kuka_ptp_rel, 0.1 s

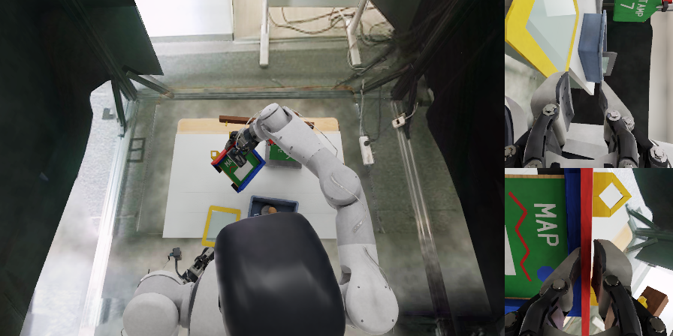R joints 0 -90 -23 -38 -88 -43 -46, 536 114 237, -5 70 -72, 53 62 57, 9. L joints 145 -81 -93 -97 -5 -42 -35, 179 187 54, 80 -57 -15, 11 -11 99, 26. Camera 29 17 1239, 39 1 -92, 0 -100 -1

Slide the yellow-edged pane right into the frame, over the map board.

R: PTP_REL {A1 0.04, A2 0.05, A3 0.00, A4 -0.10, A5 0.01, A6 -0.02, A7 0.01}
R: GRIP(0.0)
L: PTP_REL {A1 -1.08, A2 -0.16, A3 0.25, A4 2.27, A5 0.13, A6 -1.17, A7 -0.05}
L: GRIP(27.0)
